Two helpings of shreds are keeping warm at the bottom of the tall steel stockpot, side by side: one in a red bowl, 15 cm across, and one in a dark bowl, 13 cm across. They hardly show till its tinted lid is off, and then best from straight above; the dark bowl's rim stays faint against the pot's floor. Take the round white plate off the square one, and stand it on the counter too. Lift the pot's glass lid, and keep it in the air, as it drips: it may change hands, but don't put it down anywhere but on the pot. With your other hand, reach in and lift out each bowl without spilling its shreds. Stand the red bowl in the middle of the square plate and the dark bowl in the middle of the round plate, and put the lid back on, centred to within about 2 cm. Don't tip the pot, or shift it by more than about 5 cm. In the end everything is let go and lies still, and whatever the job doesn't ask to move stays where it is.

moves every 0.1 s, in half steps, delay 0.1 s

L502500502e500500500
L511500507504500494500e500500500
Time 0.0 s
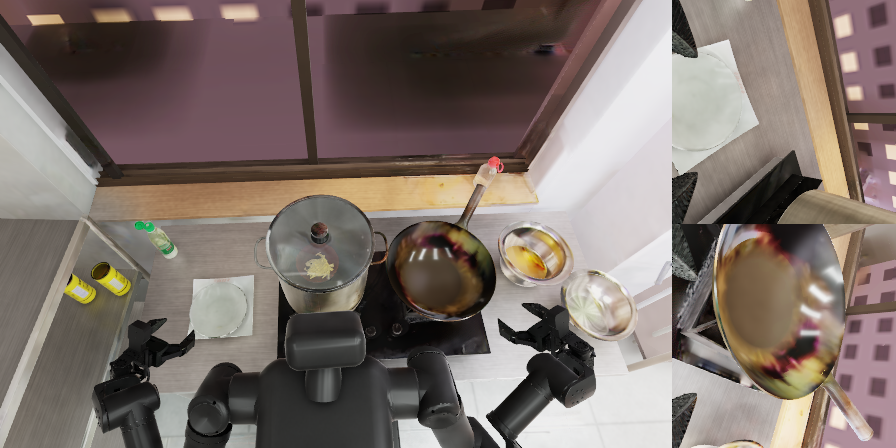C559 R629800351460557571588502548095e585782259 L380802345528560575593501464095e408767226

L521502517507498487500e500500500
L528504522509496483500e500500500
L534504526510496477500e500500500
L536504529512492471500e500500500
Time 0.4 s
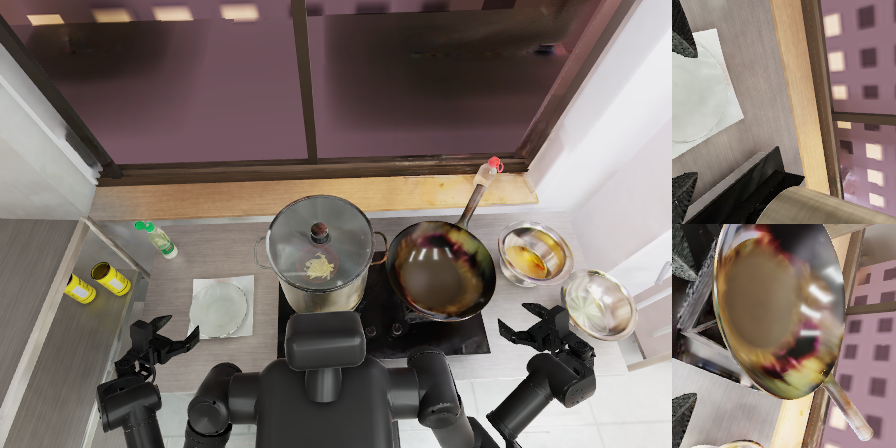C559 R629800351460557571588502548095e585782259 L385802349532552579594494466095e408767226

L537504533512488467500e500498498
L535504534511484463500e500498498
L526506532511480459500e500498498
L516512529507476455500e500498498
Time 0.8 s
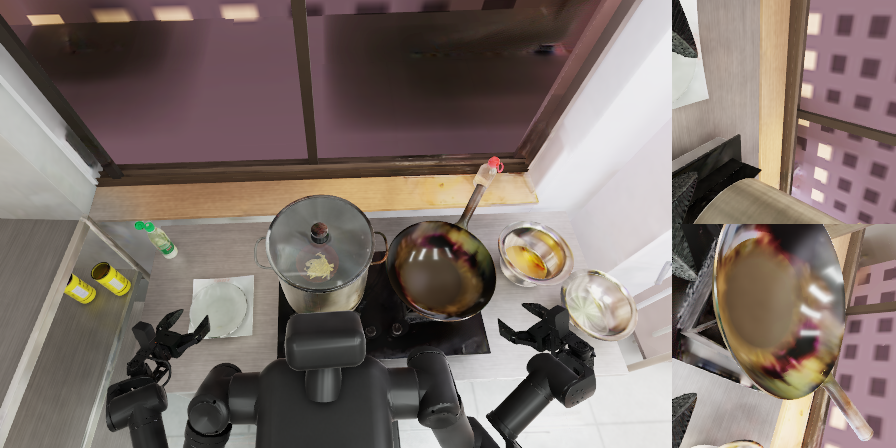C559 R629800351460557571588502548095e585782259 L391801356534535587593473474095e408767225

L506520526503472454500e500498498
L495530520501468452500e502498498
L487546511494464448500e504498498
L480562501488462449500e504498496
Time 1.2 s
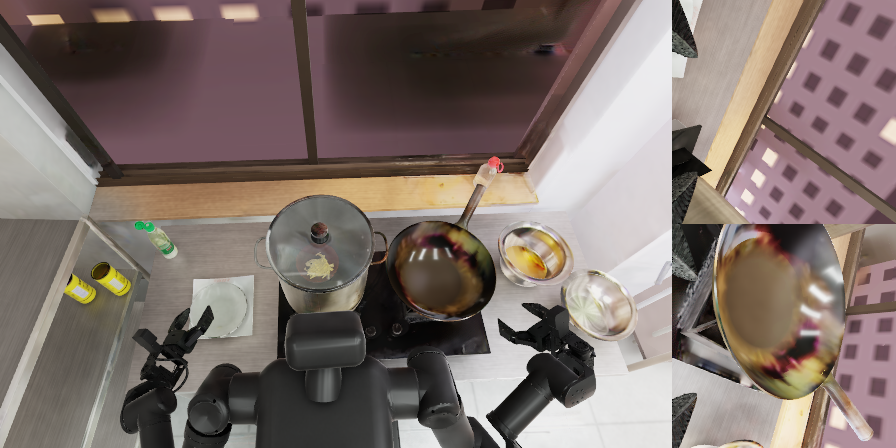C559 R629800351460557571588502548095e585782259 L392804362525523594584447490095e409767225

L475576494484462449500e502498496
L477590482478462449500e502498496
L480602471474462452500e502496496
L487610461473464454500e502496496
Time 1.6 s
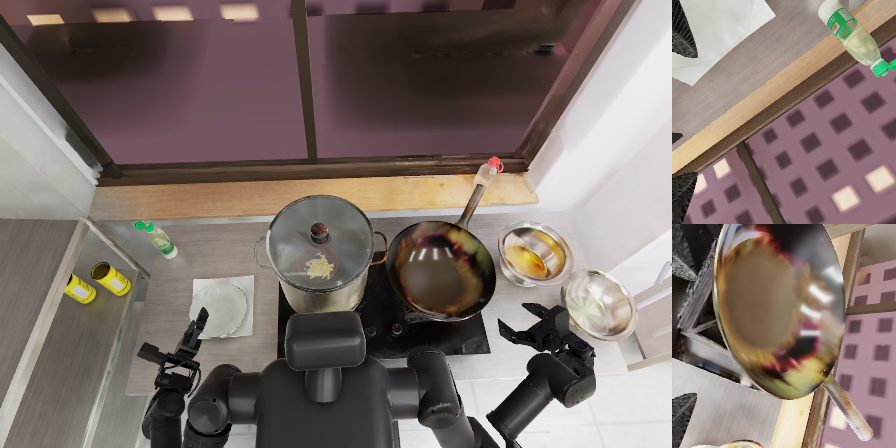C559 R629800351460557571588502548095e585782259 L385820360504529596552418523095e409767224

L499614452471468456500e504498496
L504610446469472460500e504498496
L510600445471476464500e502498496
L514586447476480470500e502498498
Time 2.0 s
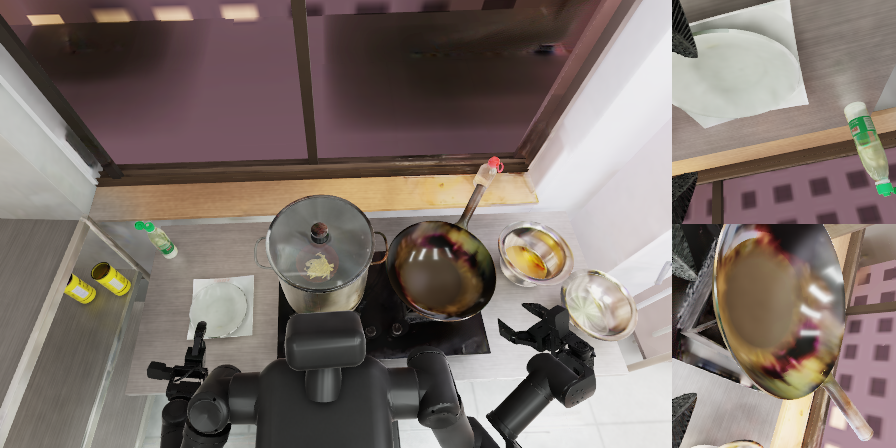C559 R629800351460557571588502548095e585782259 L384843351494549587516414549095e410766224

L517570453478484476500e502498498
L513552463485488481500e500498498
L509530479491494489500e500498500
L503514490496498496500e498500500
